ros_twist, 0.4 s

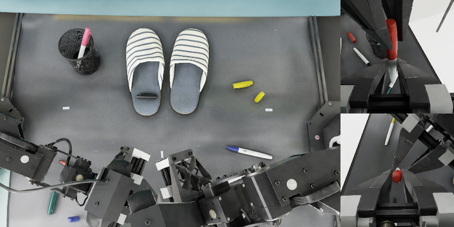R -176 -8 291, -14 53 -83, 93 36 7, 11. L -170 3 241, -29 -80 -53, -94 35 0, 10. Camera -159 -21 784, 28 1 -96, 2 -100 -1

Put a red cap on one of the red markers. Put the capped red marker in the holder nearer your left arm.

right_twist: {linear: {x: 0.000, y: -0.002, z: -0.002}, angular: {x: 0.00, y: 0.00, z: 0.00}}
right_gripper: {position: 0.000}
left_twist: {linear: {x: -0.001, y: 0.000, z: 0.000}, angular: {x: 0.00, y: 0.00, z: 0.00}}
left_gripper: {position: 0.000}
